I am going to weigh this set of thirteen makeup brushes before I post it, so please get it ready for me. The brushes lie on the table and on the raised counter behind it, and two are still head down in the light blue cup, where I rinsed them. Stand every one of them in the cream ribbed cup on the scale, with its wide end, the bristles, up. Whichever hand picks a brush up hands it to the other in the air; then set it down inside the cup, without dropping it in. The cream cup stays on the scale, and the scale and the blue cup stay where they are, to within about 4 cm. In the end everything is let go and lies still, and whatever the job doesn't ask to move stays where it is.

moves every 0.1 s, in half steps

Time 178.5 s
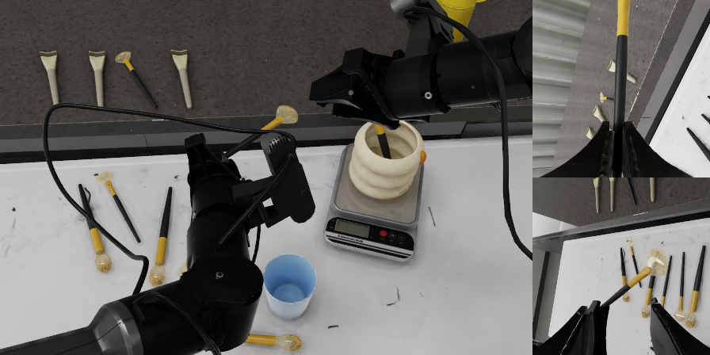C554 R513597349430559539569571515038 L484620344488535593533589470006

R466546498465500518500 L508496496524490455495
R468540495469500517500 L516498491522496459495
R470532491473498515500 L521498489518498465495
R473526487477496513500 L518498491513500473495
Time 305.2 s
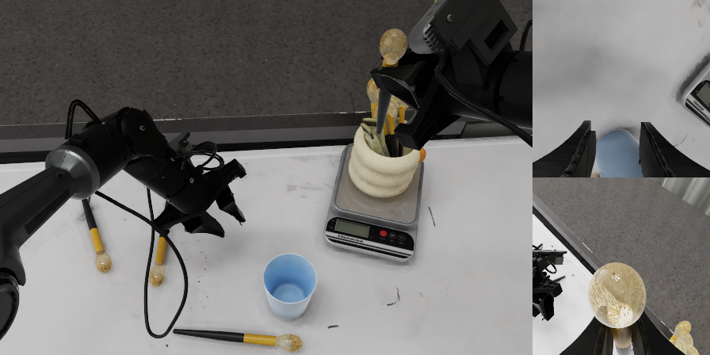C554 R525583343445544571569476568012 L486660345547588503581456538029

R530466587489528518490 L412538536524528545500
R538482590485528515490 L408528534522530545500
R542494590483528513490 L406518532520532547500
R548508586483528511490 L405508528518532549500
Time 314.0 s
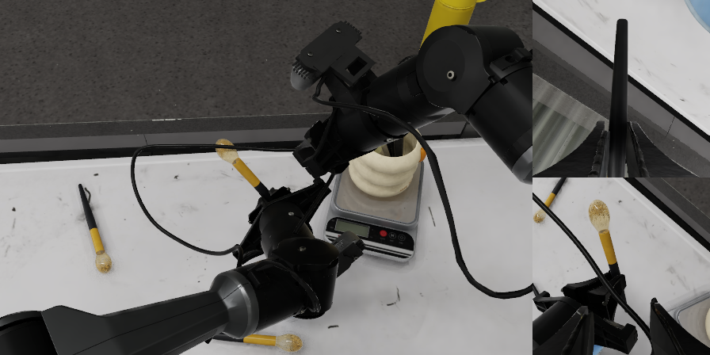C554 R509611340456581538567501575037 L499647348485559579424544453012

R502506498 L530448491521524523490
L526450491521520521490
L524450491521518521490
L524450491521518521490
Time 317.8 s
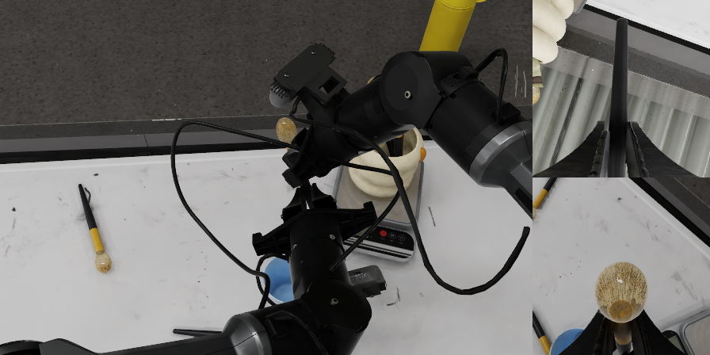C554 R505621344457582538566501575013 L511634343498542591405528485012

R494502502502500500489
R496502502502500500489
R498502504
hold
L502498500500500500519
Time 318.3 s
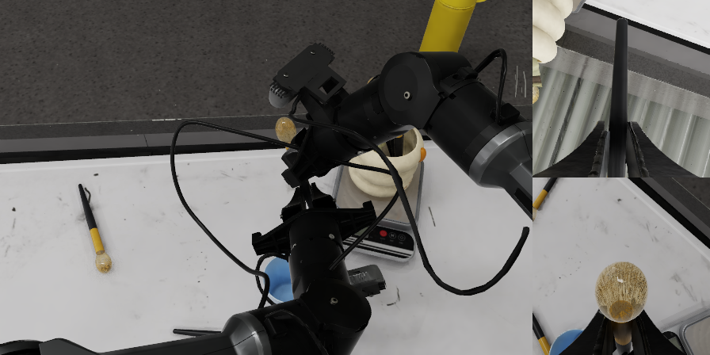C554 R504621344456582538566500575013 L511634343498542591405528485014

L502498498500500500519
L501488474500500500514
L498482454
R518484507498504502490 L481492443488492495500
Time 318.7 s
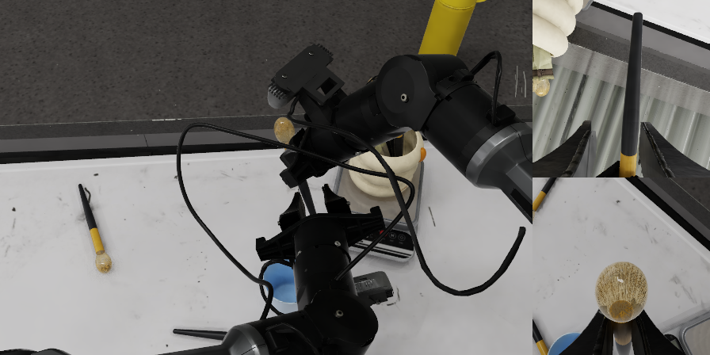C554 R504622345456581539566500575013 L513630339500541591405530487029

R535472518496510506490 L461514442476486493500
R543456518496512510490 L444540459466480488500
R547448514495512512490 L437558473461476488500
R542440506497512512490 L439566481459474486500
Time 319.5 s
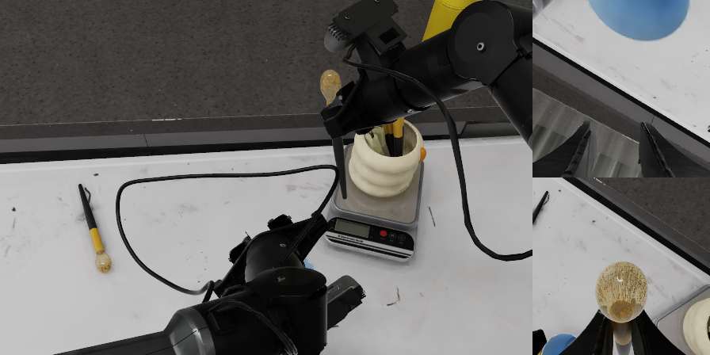C554 R516608352455577546576505565013 L495640329488571569420534451029

R536422502511510513490 L461566474459478478500
R536422502514510511490 L465564470459478476500
R536422504514510511490 L472562467459478474500
R538422506514510511490 L476558465459476474500
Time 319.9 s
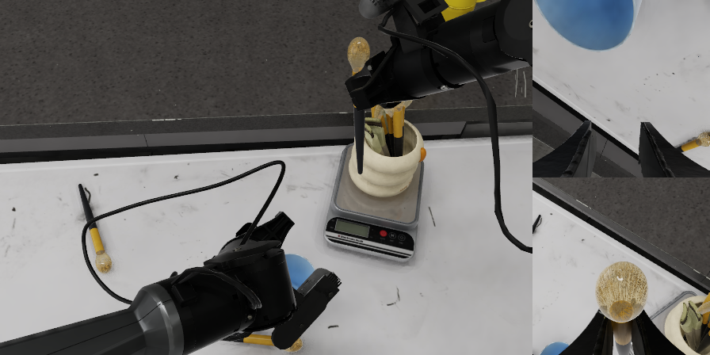C554 R522598354455571554579504561013 L488646324487584553433531433029

R540424506516510511490 L480556463459474472500
R540426508516512509490 L486552461459474470500
R540426510518512509490 L490550461461474468500
R543430516520512509490 L496548460461474468500
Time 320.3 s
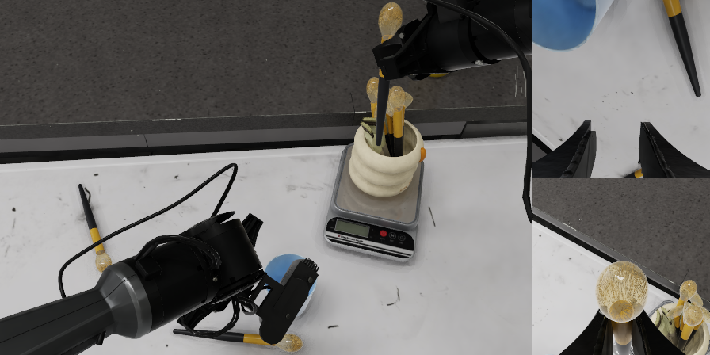C554 R529589357457566562583503555013 L482651319490593535448525418029

R547436520520514507490 L500546460462472466500
R547446532520514505490 L506544460462470466500
R546454542520514505490 L510540460464470464500
R542476550516512503490 L516540463466470464500
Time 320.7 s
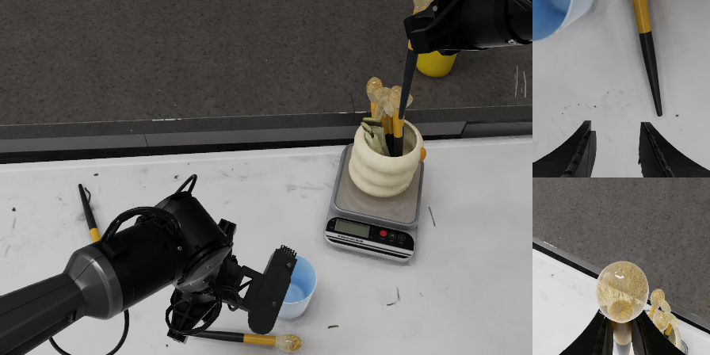C554 R537584362461560570587500549013 L479654314498598518465516408029

R536498552512508501490 L518536467468470464500
R524506543508506500490 L521532475473476471500
R518504537506504502490 L525530481477480473500
R517498531506504502490 L525530485481482475500
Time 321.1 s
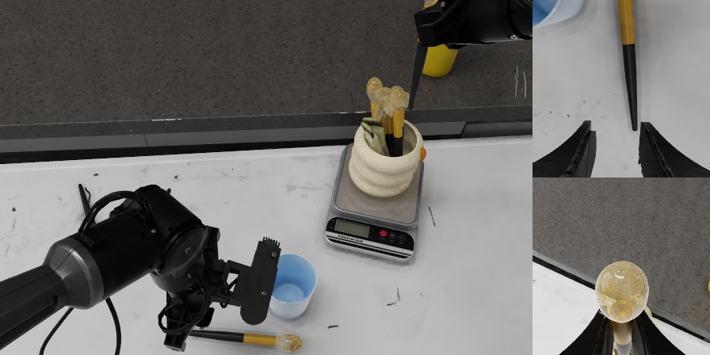C554 R541587368464560571589499546013 L479656311506600508478509403029

R519496527508504502490 L527532485481482475500
R515490523508504502490 L527528487483484479500
R509486514508502502490 L528530491485486481500
R506486510506500504490 L528534493487488481500
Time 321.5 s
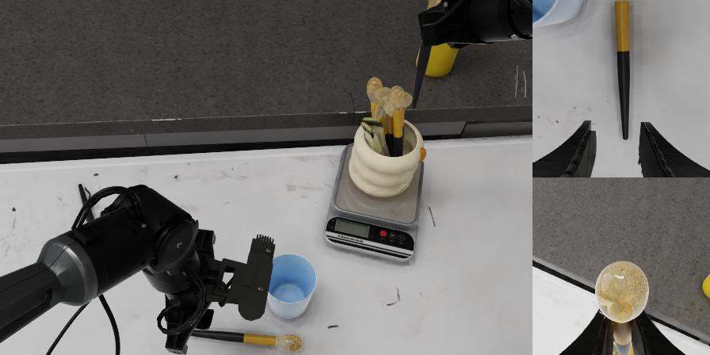C554 R542589370465560572589498545013 L479657309510599504483506402029

R504482506508500504490 L526538493487488481500
R504480506508500502490 L526542491487488483500
R502480504506502502490 L526542491487488485500
R502482504506502502490 L526538493489488485500
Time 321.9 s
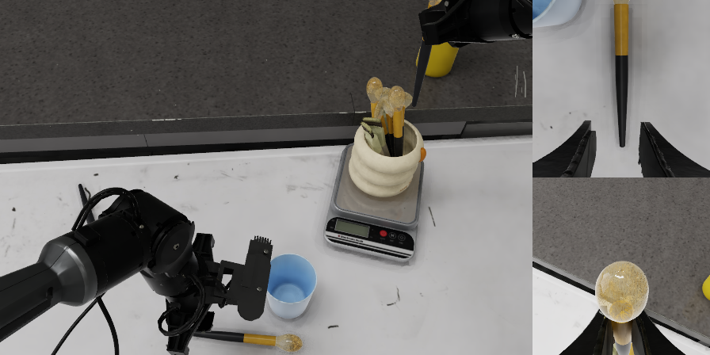C554 R543589371465560572589498545013 L479660309512599503485505401029

R502482504506502502490 L526532493489490485500
R502486502 L524528495491490488500
R500490500 L524526495491490488500
R500494500 L524526495491492488500
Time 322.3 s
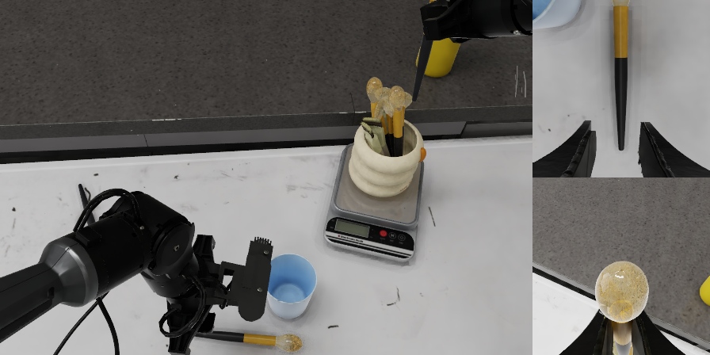C554 R543588371465558573590498544013 L480660309513599502486504401029

R500494500 L524526495491492488500
R500496498 L520522493490492490500
L516512493492494492500
L512504495496496494500
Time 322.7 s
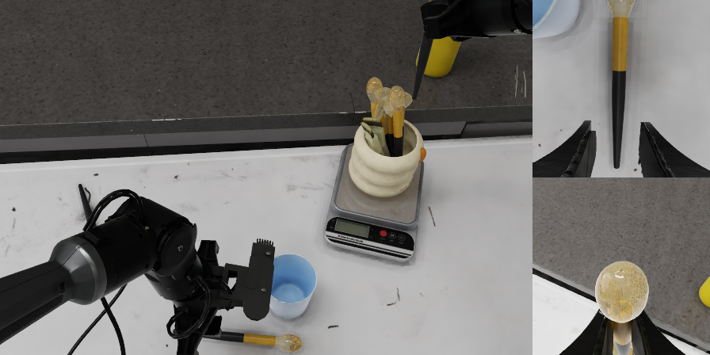C554 R543587372465558574590498544013 L482664308517599499489501401029

L506500496
hold
hold
hold
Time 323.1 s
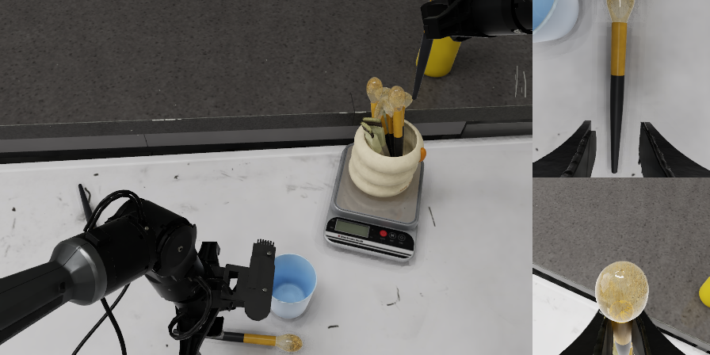C554 R543587371465558574590498544013 L483664308518598499490501401029

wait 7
R502530502496500498508 L502520502
R504560502494500498500 L506544504
R502558502494498496500 L506544504
R502564504 L504548502
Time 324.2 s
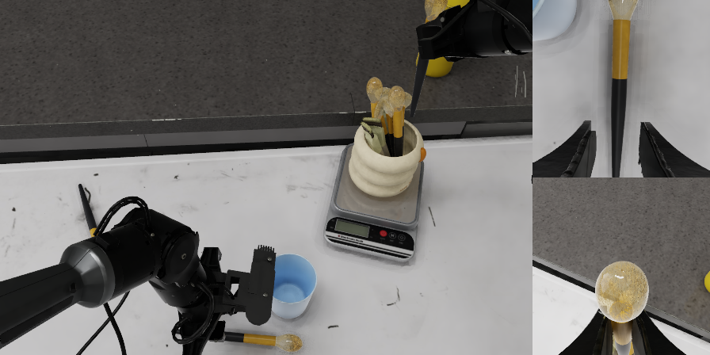C554 R543595371466561572590499544013 L483669308518598499490501400029

R500568504 L504548500
R500556504500498498500 L504538500
R500558504 L504532500
R498560502500498498500 L506530500
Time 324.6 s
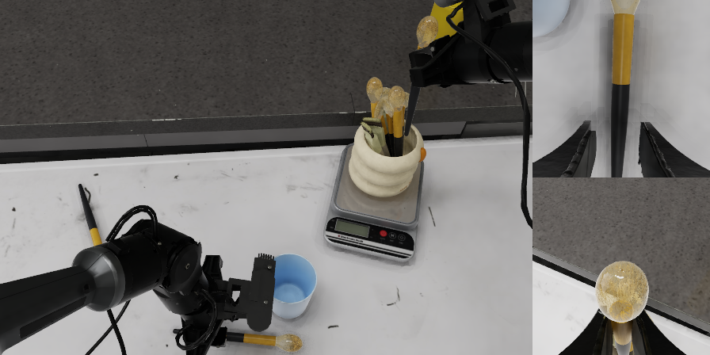C554 R544604372466561571590499544013 L483674309518598499491501400029

R498568502 L504530500
R498568502498498496500 L504528498
R496560502 L504522498
R494558500 L504520498
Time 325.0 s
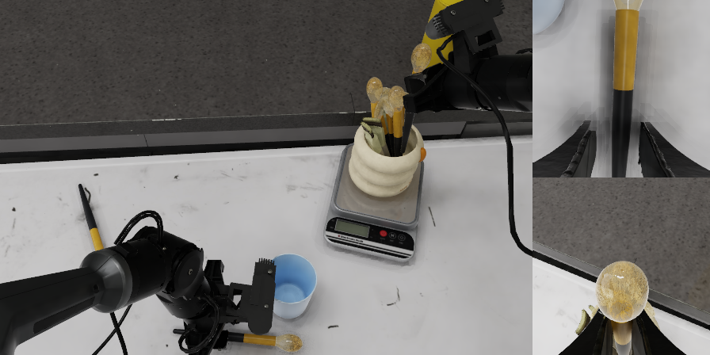C554 R544615372467561572590498543013 L483678309519598500491501400029

R492558500 L504514496500502500470
R490556500496496498500 L502508496500502502470
R490554500494494498500 L502506496500502502485
R490554500494494498500 L502504496500502502489
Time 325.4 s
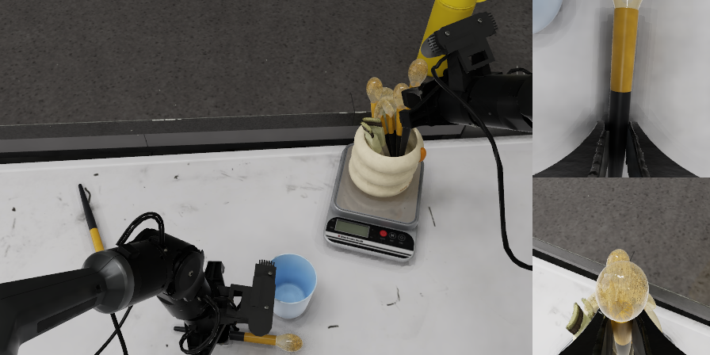C554 R545621372468560573591497542013 L483679309519598500491501400012

R490554500494494498500 L502476496500502500489
R488552497494494498500 L500448494498502500489
R488548495494494498500 L509424486498500492490
R486546495494494498500 L517408483501496484490
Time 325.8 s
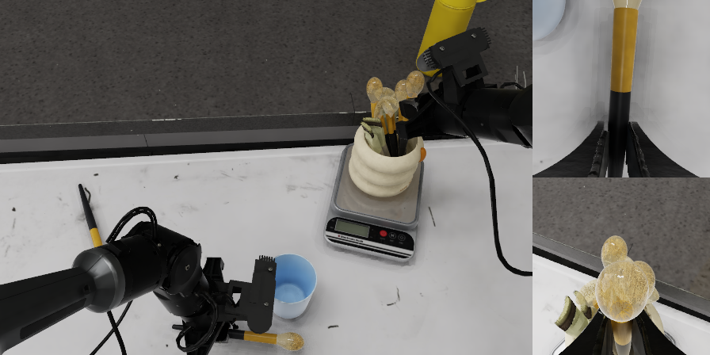C554 R545627373469560573591497541013 L484673307521598499490501400012

R486536495494492498500 L515432489501496486490
R486534493492492500500 L518440493501492482490
R484536493492492500500 L520438497501488476490
R484538493492492500500 L520432507501486472490
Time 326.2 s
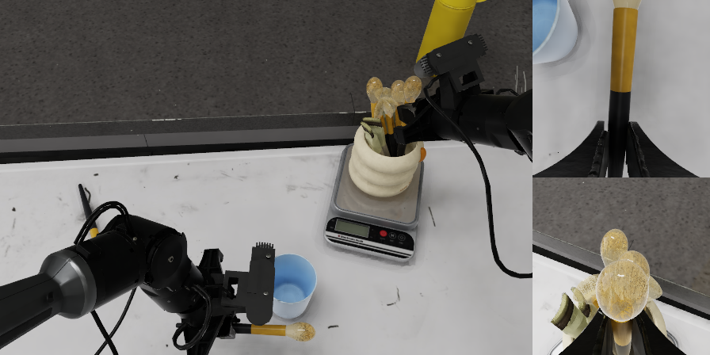C554 R545629373469560573591497541013 L487663306531595501495502400012

R486538493492492498500 L517432515503484470490
R486538493492492498500 L513436525503482470490
R484536491494492498500 L513438533505482470490
R484530491494492498515 L510438545507480470490
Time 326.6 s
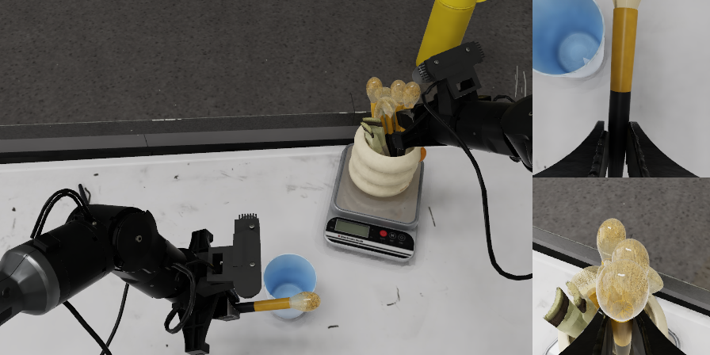C554 R546632373469561573591497541016 L489654310544590505505503400012

R484526491494490498515 L508436552509478470490
R493506476492490500508 L507434562511478470490
R500488460492490500500 L507430570513478471490
R505470440492490502511 L505430572513478471490
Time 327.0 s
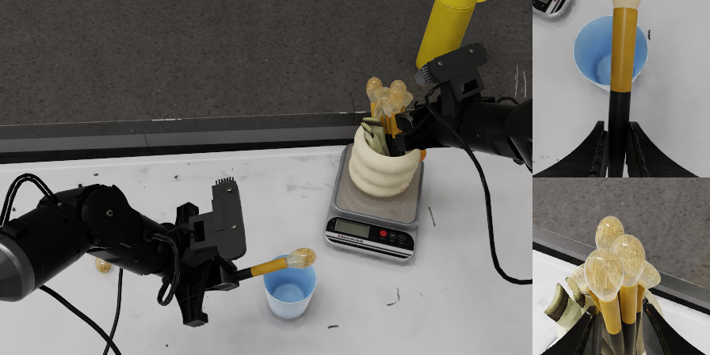C554 R547630371470560574591497540030 L488647318554583514517505402012

R509458428492490502511 L503430574513478473490
R505470436490490502505 L503442560511484476490
R481482433489490512500 L503446556511484478490
R459490424487488519500 L501448558511484478490
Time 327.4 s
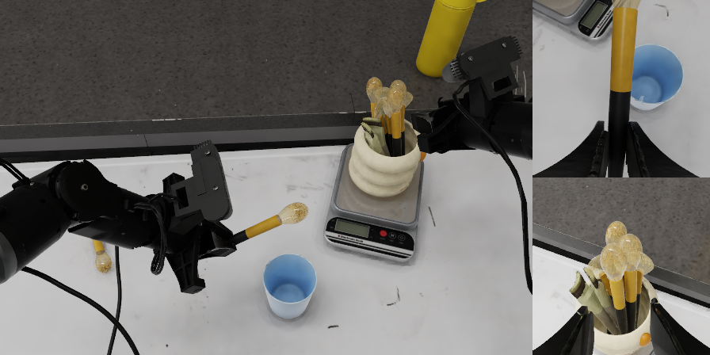C554 R549621362468559574591499540038 L488640326560577522526508404012

R448490419487488525500 L501448562513484479490
R433484427491486528500 L503446564513486479490
R421484432491486530500 L505448564511486476490
R413484436493484530500 L505446564511486476490
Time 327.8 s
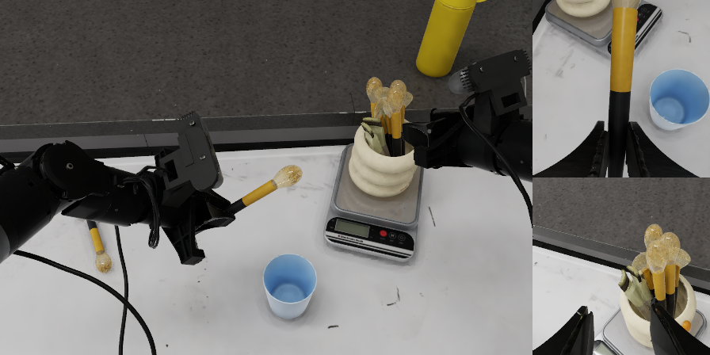C554 R542615352460553574590511541038 L487635334565570530533510406012

R409480438493482530500 L511444563511488474490
R411478442493482530500 L519442559513490475490
R413476444493482530500 L523440555513492473490
R436490459493484522500 L518450541509492478490
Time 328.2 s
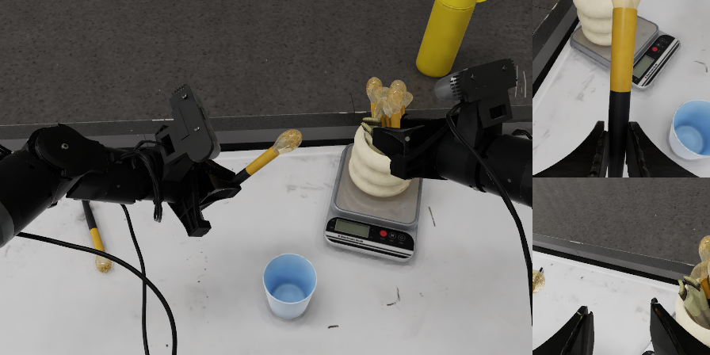C554 R531607344449545573586524546038 L490630342570562535537510408012

R438488463493486524500 L531450529507498478490
R432480461493486526500 L545448522507502476490
R426474457493486528500 L553444516509504472490
R436480465491488528500 L560444505507506472490
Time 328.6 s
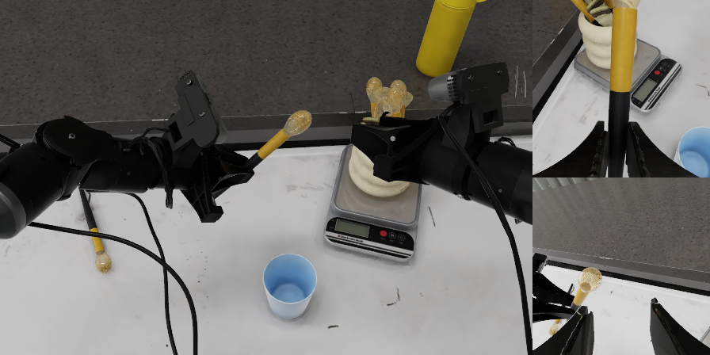C554 R523601340443536573581534547038 L495627345575555536537509408012

R449492478489490524500 L558444497507508474490
R459502486487492519500 L552446494505508478490
R465506488489492516500 L544448494505506480490
R466510488489490512500 L534454496505504482490
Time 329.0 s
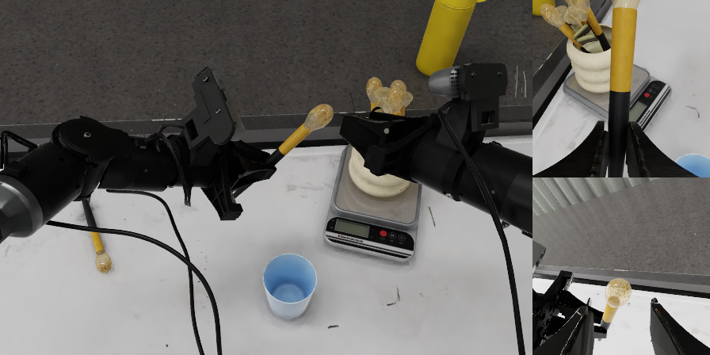C554 R521597339442531575579543544038 L501624344580549534534508406012

R468512489490488510500 L528452497505504484490
R469512487492486508500 L526452497505502484490
R469514487492486506500 L524450497505502484490
R469516487492486506500 L524448497505502482490
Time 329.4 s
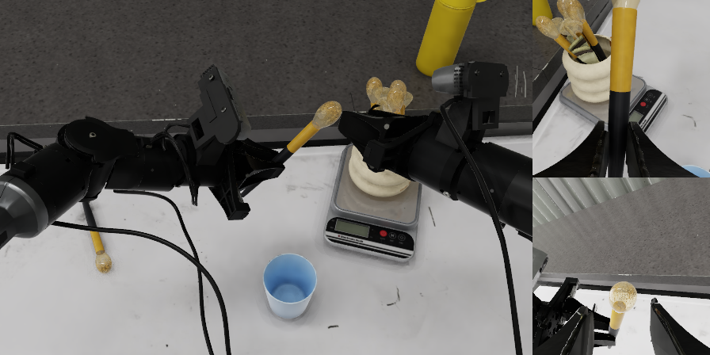C554 R520596340442530575578547542038 L504623344582547533534508406012

R471514487492486506500 L524448499505502482490
R471514485492486506500 L522448499505502482490
R471516485492486504500 L518452499505502484490
R469516485492484502500 L516458499505502486490
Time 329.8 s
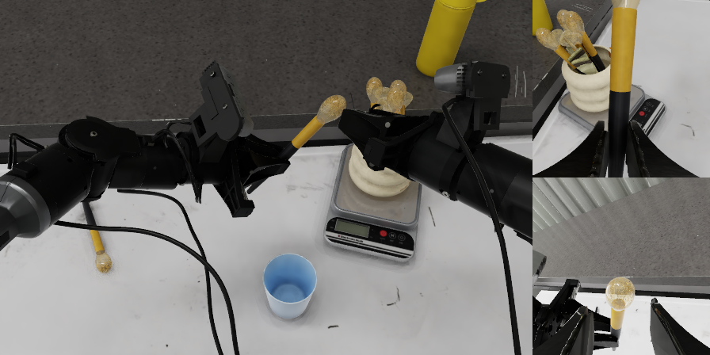C554 R521596340442529576577549540038 L505621344583544533534508406012

R469518485492484502500 L514460499503502488490
R469518485494484500500 L512462499502502490490
R472516489494486500500 L512462499502500490490
R478514491494486500500 L512462497502502490490
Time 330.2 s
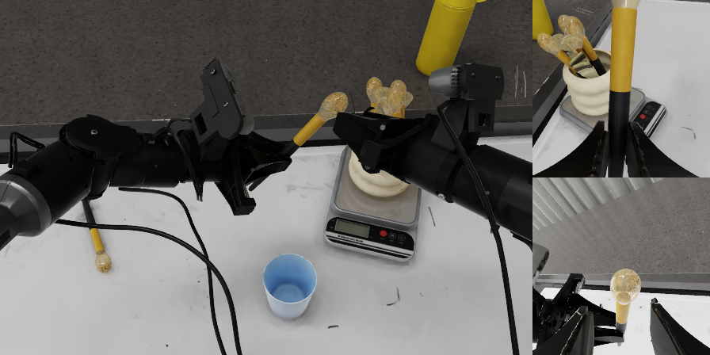C554 R519596339440529575576550541038 L506620344584543534533508406012

R484512493496490500500 L510468496500502490490
R490506496498494500500 L506476496500500492490
R496500498 L504484494
L502490496
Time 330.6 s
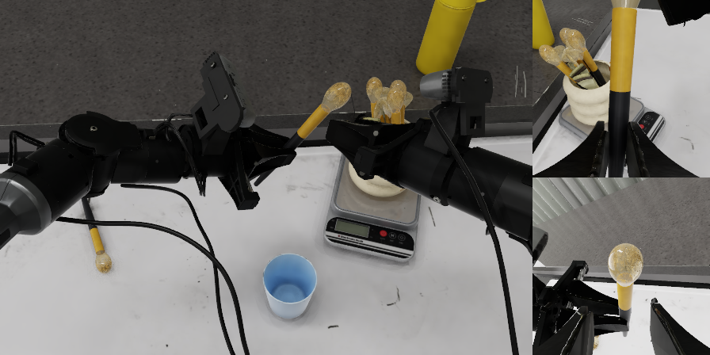C554 R517598338437531571574551543038 L507617344585540534534507406012

L500494496
L498496496
L500496498
L500500498
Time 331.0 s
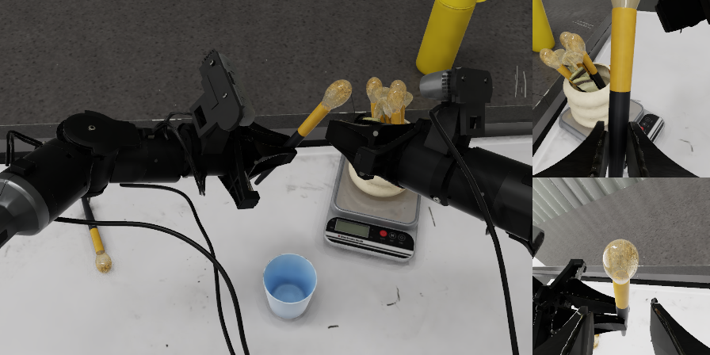C554 R517598338437531571574551543038 L507616344585539534534507406012

hold
hold
R487500515
R475502529
R470506535
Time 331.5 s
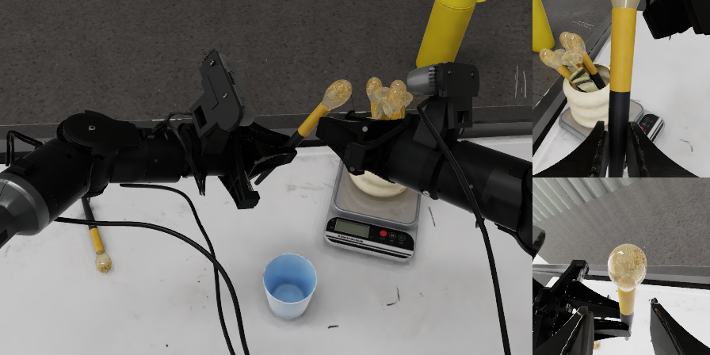C554 R515598339436531570574551545038 L507616344585539534534507406012

R474506535
R481504531500504502500
R485500527
R491498518
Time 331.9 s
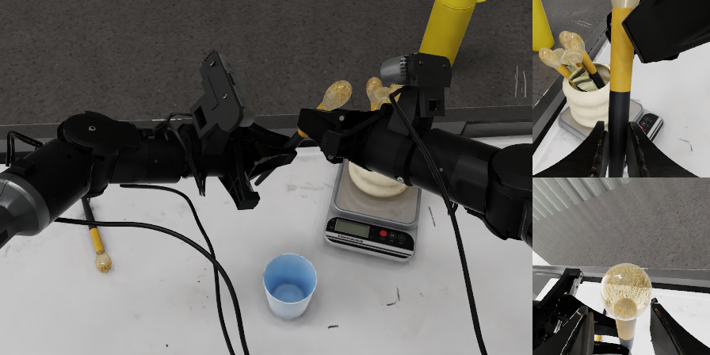C554 R510600344436532570573552544038 L507616344585539534534507406012

R495496512
R502494506504504500462
R504492504504502500462
R504490502504502500478
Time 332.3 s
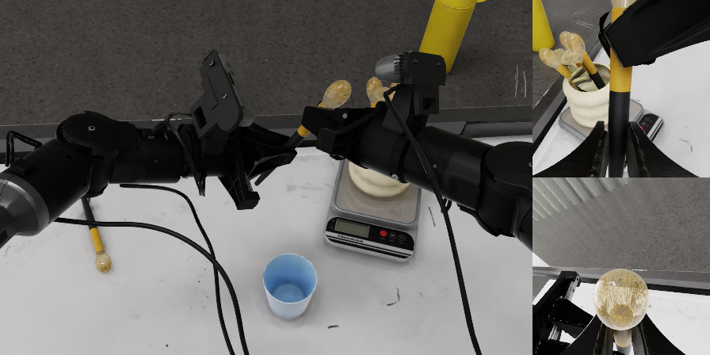C554 R509601346436532570574551544013 L507616344585539534534507406012

R502492500502502500489
R502490500502502502489
R502492500502502502489
R502492500
R502492500
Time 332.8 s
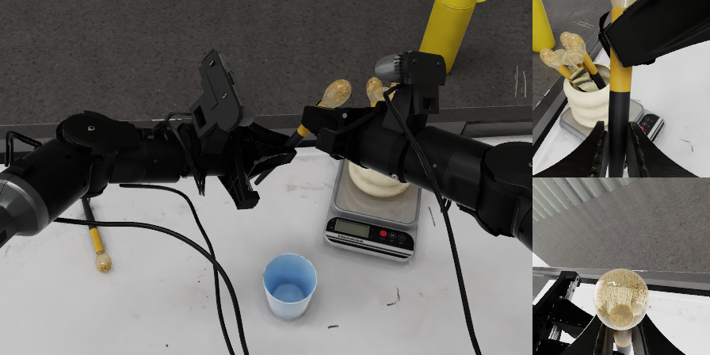C554 R509601346436532570574551544012 L507616344585539534534508406012

R502494500 L500500500500500500519
R502494500 L498498502500500498519
R502494500 L478488493500500500513
R500496498 L457480486
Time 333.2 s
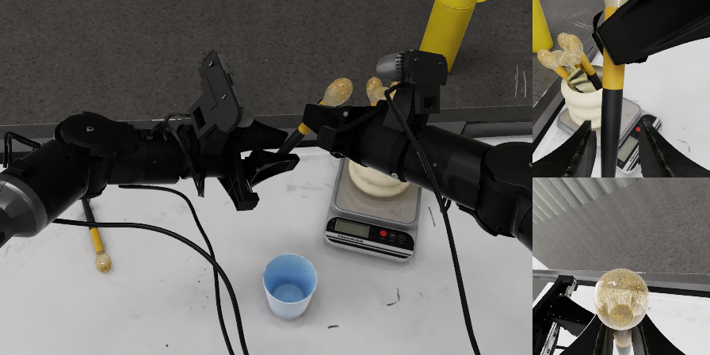C554 R509601346437532571574552543012 L506615343586539533533507406029

R508488510504496492490 L432486491492492504500
R515478525509496486490 L414500502486486507500
R511484521507494488490 L434510507486488507500
R519496527505496484490 L437526517479482511500
